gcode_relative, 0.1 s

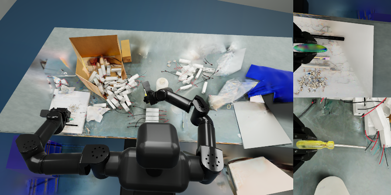R 475 36 43, 28 12 -95, 41 -91 0, 21. L 271 647 63, 0 20 -98, 100 4 0, 20. Camera 37 37 1213, 36 1 -93, 5 -100 1

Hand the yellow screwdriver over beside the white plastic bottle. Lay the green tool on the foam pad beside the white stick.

T1 G91 G1 X-0.6 Y1.4 Z-0.9 A0.0 B0.0 C0.0 S0.0
T2 G91 G1 X-0.4 Y0.9 Z-1.3 A0.0 B0.0 C0.0 S0.0
